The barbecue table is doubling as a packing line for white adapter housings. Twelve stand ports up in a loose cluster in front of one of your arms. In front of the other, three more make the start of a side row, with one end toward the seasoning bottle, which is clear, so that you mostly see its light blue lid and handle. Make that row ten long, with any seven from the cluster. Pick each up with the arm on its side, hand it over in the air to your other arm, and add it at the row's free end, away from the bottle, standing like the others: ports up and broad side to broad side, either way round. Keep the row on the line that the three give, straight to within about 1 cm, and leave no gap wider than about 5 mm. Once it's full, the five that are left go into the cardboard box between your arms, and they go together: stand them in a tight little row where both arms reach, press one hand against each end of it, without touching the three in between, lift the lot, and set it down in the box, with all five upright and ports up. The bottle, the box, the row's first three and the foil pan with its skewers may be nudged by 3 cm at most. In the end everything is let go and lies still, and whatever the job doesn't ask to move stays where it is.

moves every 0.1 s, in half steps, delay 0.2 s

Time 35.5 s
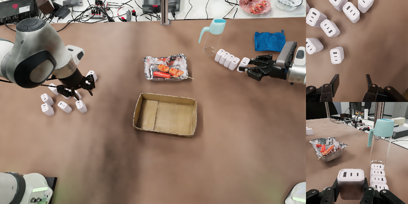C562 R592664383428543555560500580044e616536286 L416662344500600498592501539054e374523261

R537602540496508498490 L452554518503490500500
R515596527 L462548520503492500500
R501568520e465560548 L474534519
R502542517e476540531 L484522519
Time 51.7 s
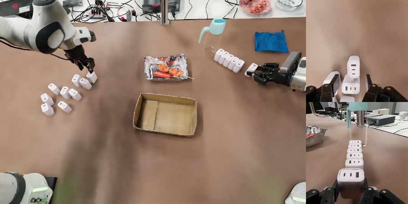C562 R607681388434544560568502573044e596557300 L408672387500600499593500462054e376536296

hold
R501496502 L500496497
R501496502 L499496496
R502496499 L499496496
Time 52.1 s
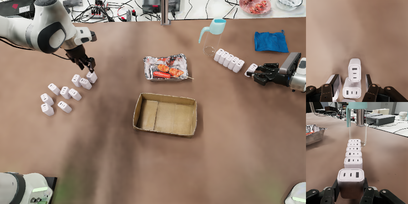C562 R608682388434544560568501574044e595558301 L408673388500600499592500462054e376537298

R502496499 L499496496
L499496496
L499496496
L499496496
L499496496
R499496498 L499496496
L499496496
L499498496
L499500493
L499500493
L500500494
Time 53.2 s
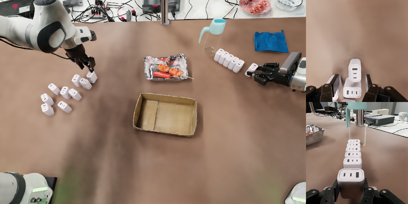C562 R608682388434544561568501573044e595558301 L408673388500600500592500462054e376536298

hold
hold
R499502496
R499502496
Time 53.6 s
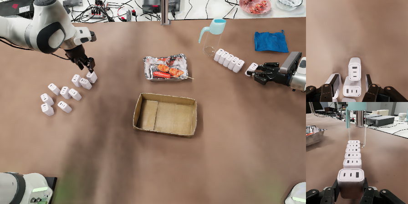C562 R608681389434544561568501573044e596558300 L408673388500600500592500462054e376536297

R499502496
R499502496
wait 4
R487512509 L504516502
R476522521499498498490 L505528503
R467530529 L505550503
R466536540 L508568506
R477536541e464548513 L507572508
R486538539e461550513 L505568509
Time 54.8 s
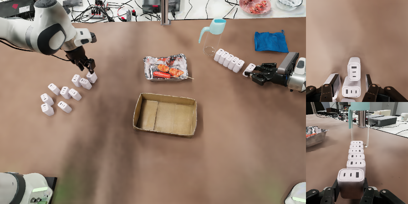C562 R604682389432543560567501574044e595558300 L408675387500600499592499462054e376537298

R495536531498502494490 L502550511
R495532522496502495490 L502532514
R498526520495502497490 L500518516
R500522518495502497490 L499510517503496503500
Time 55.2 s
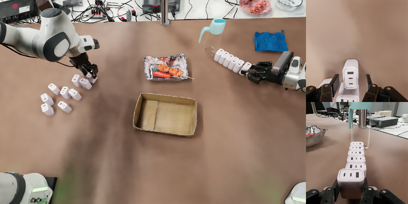C562 R602684391432543560566500575044e593560301 L409683386501600499592498461054e376540302

R500522518496504498490e464538502 L499510517503496503500
R502522517496504498490e462538501 L499510517
R500520513495502497490 L502510514
R499516508 L502510511
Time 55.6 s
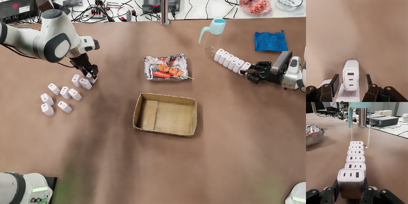C562 R602684392433543560567500575044e592562301 L408683386501600499592499461054e376540303

R500508506 L504508507
R501500504 L501506504
R503498503501500502520 L498502501500500500460
R503498503501502502520e492510499 L499498498500500500460
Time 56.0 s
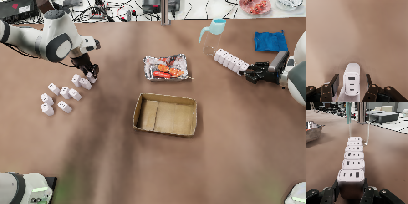C562 R601687394434546559567500575044e588566301 L409685388500600500593500462054e377541304

R504498502501502502520e492510499 L499496498500500500460
R502498499501500502514 L499496498500500500460
R499498496501498502505 L500496497500500500467
R497496497 L500498497500500500471
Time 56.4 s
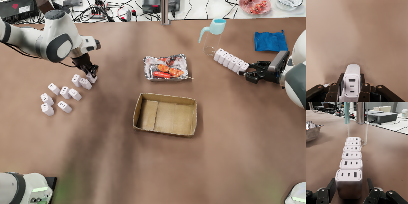C562 R602687394434545560567500574061e587567301 L409685388500600500593500462031e377542305

R500478494 L500478497500500500471
R503462495 L500460497500500500471
R505442490 L499434496
R504428483 L499414493
